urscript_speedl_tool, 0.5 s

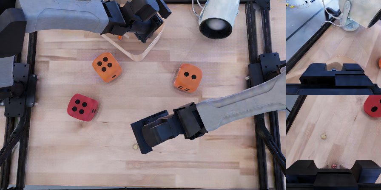R 56 680 -29, -40 90 -16, -37 0 93, 41. L 16 675 321, 53 78 34, 54 0 -84, 11. Camera 695, -1 99 12, 100 1 0

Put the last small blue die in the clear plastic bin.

speedl(in_tool([-0.001, -0.001, 0.002, 0.00, 0.00, 0.00]), a=5) # right
rq_move(154) # right
speedl(in_tool([0.000, 0.000, 0.000, 0.00, 0.00, 0.00]), a=5) # left
rq_move(171) # left
